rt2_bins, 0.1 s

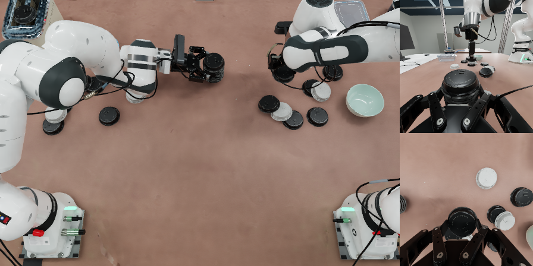R 513 -290 99, 1 -1 -100, 2 -100 1, 76. L 551 -32 83, 2 -98 -21, -100 -1 -1, 84. Camera -97 15 1034, 36 1 -93, 0 -100 -1

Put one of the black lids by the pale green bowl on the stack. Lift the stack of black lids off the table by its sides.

0 130 135 137 128 128 128 152 128 120 129 128 128 128 46
